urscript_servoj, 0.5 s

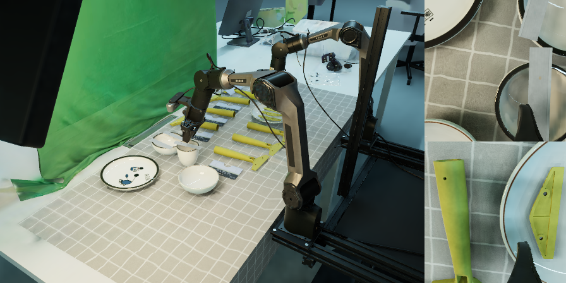R joints 12 102 -72 1 56 3, 336 -208 85, 4 8 -100, 13 -99 -8, 44. L joints -13 106 -85 10 56 -28, 425 226 114, 31 5 -95, 18 -98 1, 36. Camera -250 1087 746, 48 -71 -52, -83 -56 0
servoj([0.2036, 1.7833, -1.2516, 0.0142, 0.9764, 0.0514]) # right
rq_move(141) # right
servoj([-0.2308, 1.8433, -1.4769, 0.1746, 0.9742, -0.4876]) # left
rq_move(162) # left

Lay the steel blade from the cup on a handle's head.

rq_move(142) # right
servoj([-0.2335, 1.8750, -1.4212, 0.1906, 0.8948, -0.5070]) # left
rq_move(164) # left
